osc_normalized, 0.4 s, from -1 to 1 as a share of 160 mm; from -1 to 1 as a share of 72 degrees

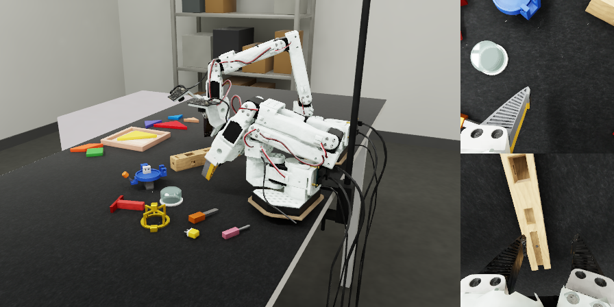R 205 -41 47, 0 0 -100, 80 -61 0, 39. L 123 110 38, 51 3 -86, 1 -100 -3, 110. Camera -224 738 340, 42 -84 -35, -89 -45 0

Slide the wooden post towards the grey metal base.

[-0.008, 0.099, -0.012, 0.005, -0.013, 0.109, 0.30, 0.000, 0.000, 0.000, 0.000, 0.000, 0.000, -1.00]
